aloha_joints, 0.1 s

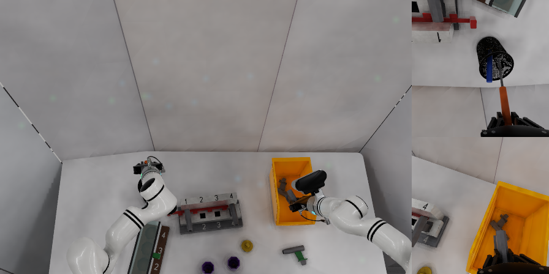R joints 51 64 -151 -76 -94 -38 193, 469 -254 137, 39 17 -91, 39 -92 0, 18. L joints -65 -92 121 60 148 70 -54, 588 233 211, 61 20 -77, -15 98 14, 15. Camera 56 58 1359, 48 -2 -88, -3 -100 0
[-1.126, -1.602, 2.119, 1.044, 2.578, 1.225, -0.938, 0.23, 0.898, 1.120, -2.631, -1.325, -1.648, -0.655, 3.366, 0.29]

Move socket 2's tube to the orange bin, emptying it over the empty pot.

[-1.092, -1.647, 2.144, 1.000, 2.609, 1.171, -0.952, 0.00, 0.880, 1.200, -2.648, -1.243, -1.658, -0.622, 3.330, 0.00]
